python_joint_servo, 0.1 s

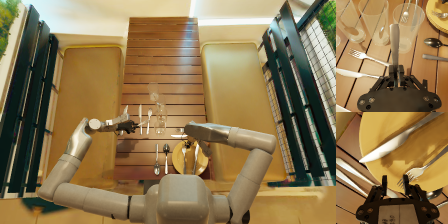R joints 106 27 -118 -102 -27 -62 46, 335 -89 83, -7 -6 -100, -74 67 2, 28. L joints -91 79 108 -94 -59 2 -55, 419 245 157, 26 -78 -57, -95 -31 -1, 9. Camera 68 54 1231, 39 0 -92, 4 -100 1
right.servo_j([1.848, 0.467, -2.067, -1.785, -0.468, -1.082, 0.797])
right.gripper.move(0.028)
left.servo_j([-1.589, 1.375, 1.881, -1.644, -1.037, 0.039, -0.966])
left.gripper.move(0.009)

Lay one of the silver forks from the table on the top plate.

right.servo_j([1.820, 0.480, -2.049, -1.736, -0.864, -1.193, 0.446])
left.servo_j([-1.599, 1.354, 1.879, -1.684, -0.970, -0.029, -1.033])
left.gripper.move(0.000)
